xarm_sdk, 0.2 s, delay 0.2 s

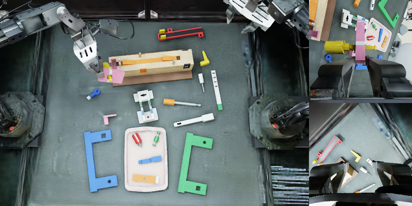R 274 -287 225, 8 2 -100, -62 -78 -7, 45. L 111 139 216, -43 -38 -82, -76 -33 56, 16. Camera -180 -17 993, 25 -1 -97, 1 -100 1
right.set_servo_cartesian([274.4, -287.4, 225.4, -176.1, -2.9, -38.6])
right.set_gripper_position(624)
left.set_servo_cartesian([110.7, 138.9, 216.2, 145.9, -8.3, -60.9])
left.set_gripper_position(215)

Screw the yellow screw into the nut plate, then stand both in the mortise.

right.set_servo_cartesian([273.8, -285.3, 226.6, -175.9, -2.9, -38.3])
right.set_gripper_position(630)
left.set_servo_cartesian([125.2, 147.8, 212.4, 144.9, 6.8, -49.3])
left.set_gripper_position(0)
